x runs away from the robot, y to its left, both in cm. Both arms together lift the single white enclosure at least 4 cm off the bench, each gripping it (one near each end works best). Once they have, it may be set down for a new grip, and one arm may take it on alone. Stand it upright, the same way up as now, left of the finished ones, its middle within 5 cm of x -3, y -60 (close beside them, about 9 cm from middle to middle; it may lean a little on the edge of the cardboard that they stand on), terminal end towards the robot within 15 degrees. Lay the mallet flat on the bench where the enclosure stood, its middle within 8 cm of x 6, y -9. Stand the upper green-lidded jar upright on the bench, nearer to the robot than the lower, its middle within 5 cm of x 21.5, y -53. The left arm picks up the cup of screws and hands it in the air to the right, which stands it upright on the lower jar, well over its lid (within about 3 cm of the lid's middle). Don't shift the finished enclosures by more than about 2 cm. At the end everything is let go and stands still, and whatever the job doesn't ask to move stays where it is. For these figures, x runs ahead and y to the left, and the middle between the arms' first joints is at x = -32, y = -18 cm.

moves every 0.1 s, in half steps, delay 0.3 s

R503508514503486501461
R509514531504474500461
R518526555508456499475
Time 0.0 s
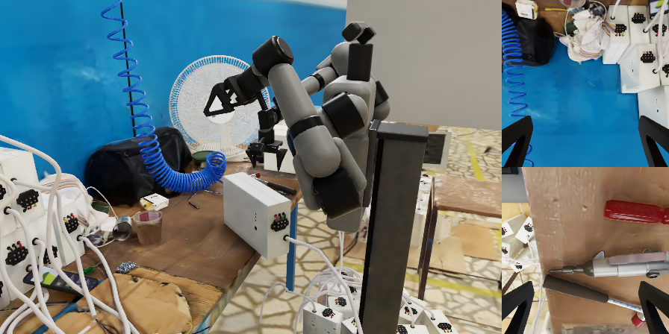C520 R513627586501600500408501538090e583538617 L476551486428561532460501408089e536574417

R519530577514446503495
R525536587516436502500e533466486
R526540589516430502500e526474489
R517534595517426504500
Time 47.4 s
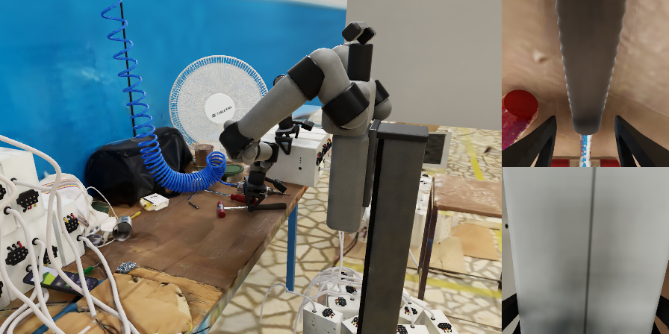C520 R540625633521598505463513408078e591532617 L498656568480598498515501401049e491570489

R497506497 L506504500
R497506497 L506504500
R497506497 L504502500
R497506497
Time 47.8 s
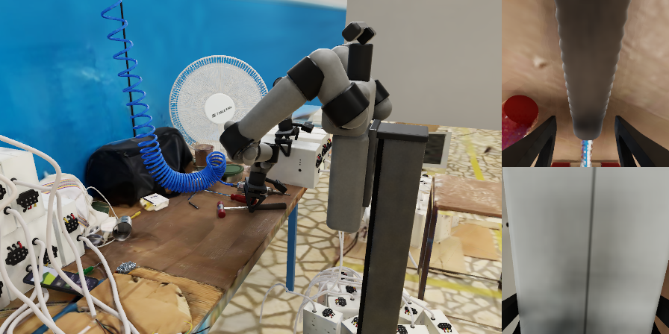C520 R540626633521598505463513408078e591533617 L498657568480598498514501401049e492570489

R497506497
R498506496
R501504497
R501504497
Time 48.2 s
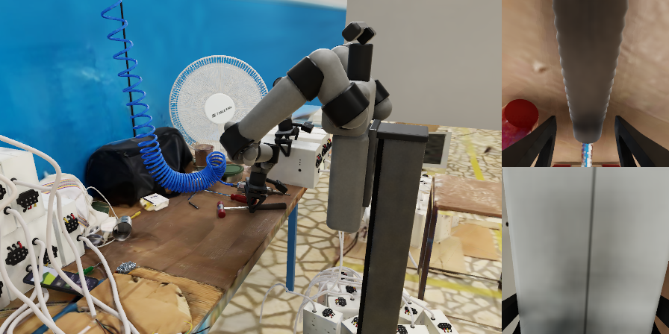C520 R540626633521598505463513408078e591533617 L499657568480598498513501401049e492571489

R501504497
R503502497497500499514 L500500500500500500460
R504502498499502498513 L500500500500500500460
R501502497500502500512 L502500499500500500464
R507506497 L500500500500500500477
R508506494 L499500498500500500477
R507506497 L499500498498500501477
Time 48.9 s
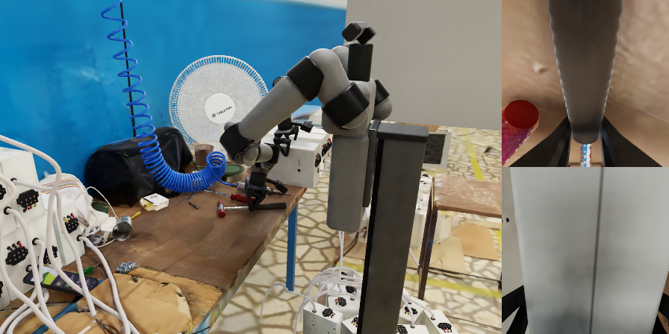C520 R539626634520598505462513408088e591533617 L499657568480598498513501401024e492571489

R503504497
R500482496
R500460494
R494434496 L500490500
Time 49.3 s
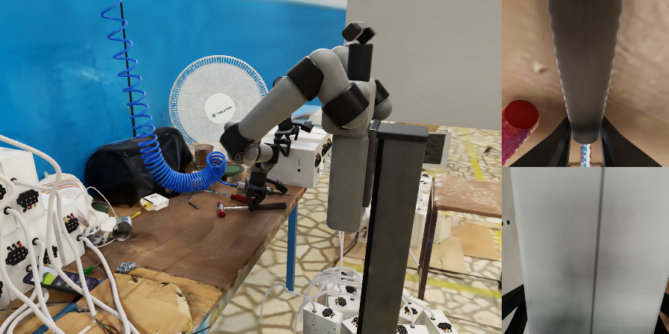C520 R539626633521598505462513408090e591532617 L499657568480598498513501401024e492571489

R494420496 L500480500
R497416497 L498454496
R496416500 L491428495
R496432500 L459434465
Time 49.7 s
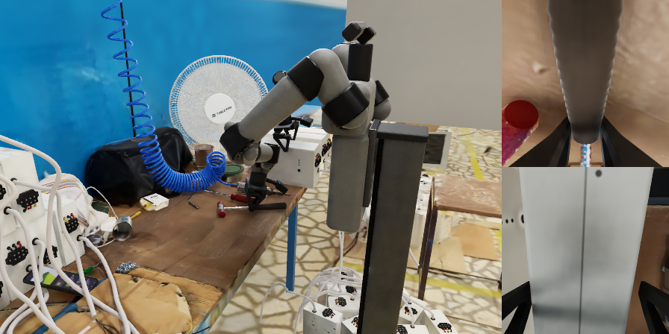C520 R538616630521598504463511408090e592528615 L499657568480598497512500401024e491569489

R493448499 L429456428
R497474499 L410484398498494501490
R496490502 L406492398
L409496401
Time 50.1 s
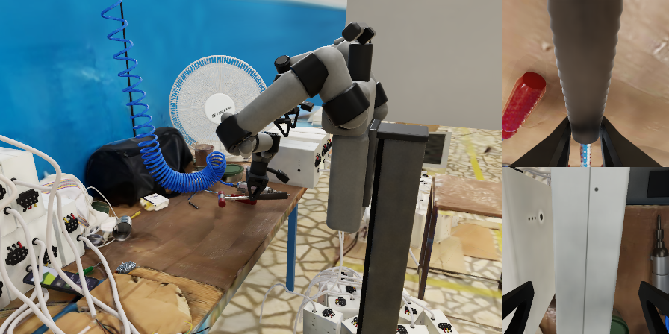C520 R539603630521598505461513409090e594523613 L496646562481598498511500401024e489563482

L413498400
L419508408e517482420
L425514418e517494432
L455534454
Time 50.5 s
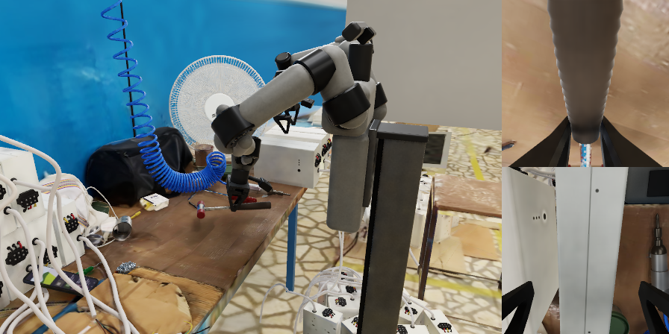C520 R538602630521598505461513409090e594522612 L480647542482598497512499401024e489556464

L486554476
L497542499
L503524514
L499506513
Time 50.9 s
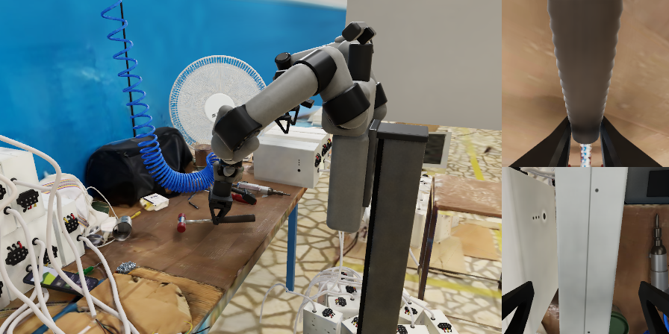C520 R538602630521598505462513409090e594522612 L470652530480598496514499401024e491554455

L495500509
L495496504
L495496504
L495496504
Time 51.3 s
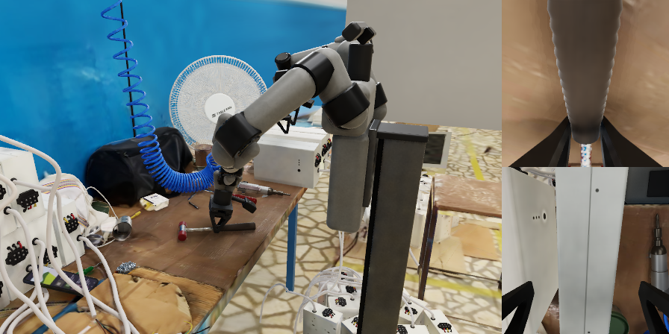C520 R538602630521598505462513409090e594522612 L471657530481598497513499401024e491558457

L493496505
L493496505
L497496503
L498498501
hold
L497494499500500500540
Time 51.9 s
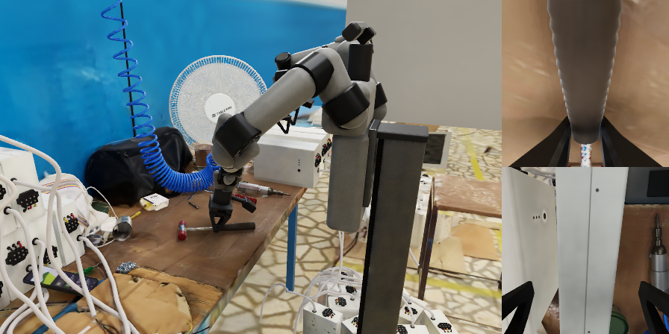C520 R538602630521598505462513409090e594522612 L471657531481598497514500401024e491558457

L498486501500500500540
L502464499500500500540
L504446498500500500540
L499414492497500499527
L497394488496498500514
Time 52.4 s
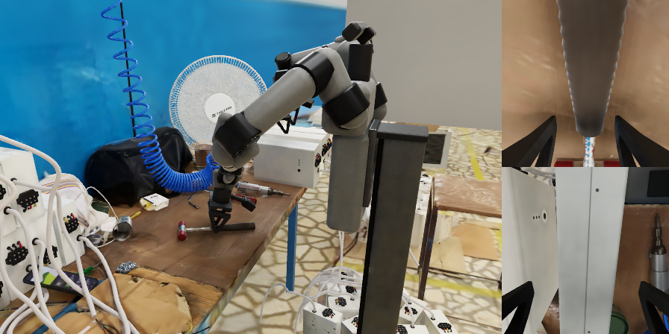C520 R538602630521598505462513409090e594522612 L470655532480598499513501401056e491557456

L496404491e511454469
L498432490e511474474
L505476485
L511502485496500495500
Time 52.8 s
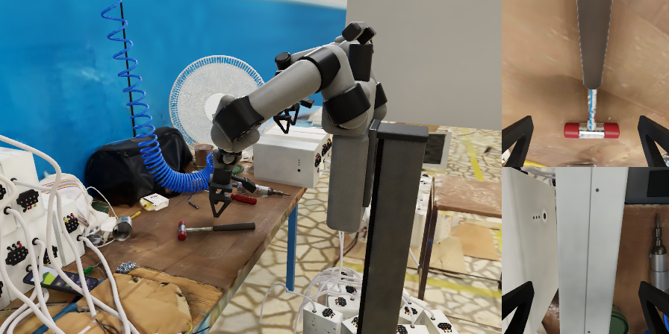C520 R538602630521598505462513409090e594522612 L469634534479598500512503401088e492548452

L507504491
L507504491
L508504492
L508504492
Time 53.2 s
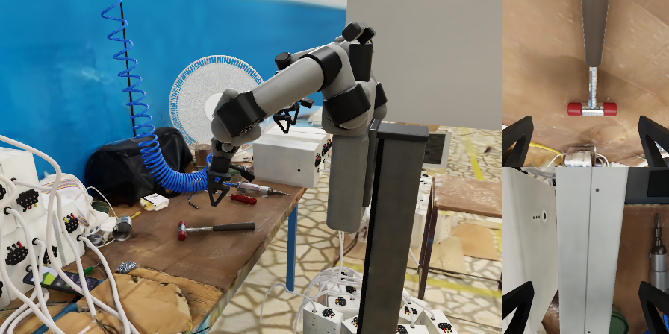C520 R538602630521598505462513409090e594522612 L469631533479598500513503401088e493545450

L506502493
L504502494
L503502497
hold
hold
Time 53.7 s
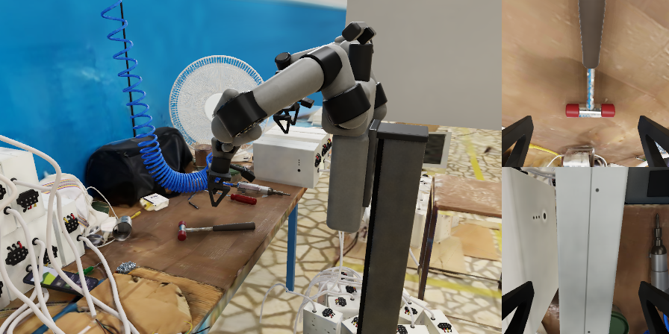C520 R538602630521598505462513409090e594522612 L470631532480598499513502401088e493545450

hold
hold
hold
hold
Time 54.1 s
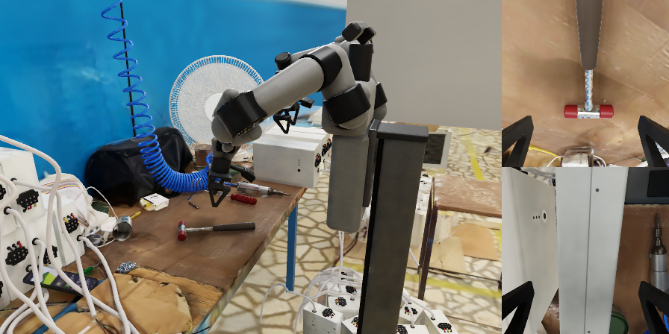C520 R538602630521598505462513409090e594522612 L470631532480598499513501401088e493545450

hold
hold
hold
hold
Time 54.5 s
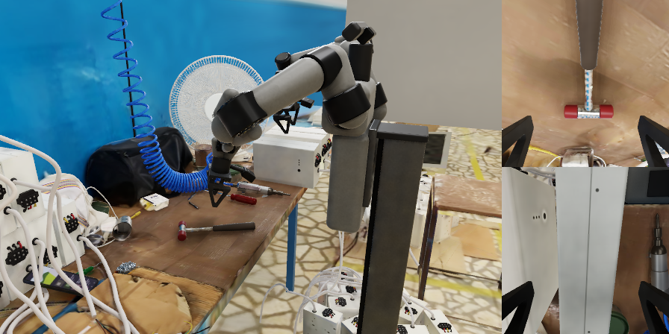C520 R538602630521598505462513409090e594522612 L470631532480598499513501401088e493545450

hold
hold
hold
hold
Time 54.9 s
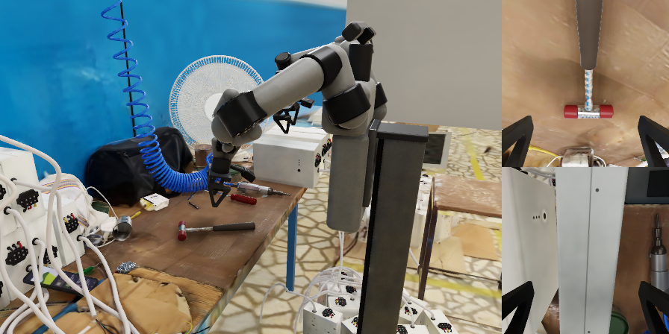C520 R538602630521598505462513409090e594522612 L470631532480598499513501401088e493545450

done
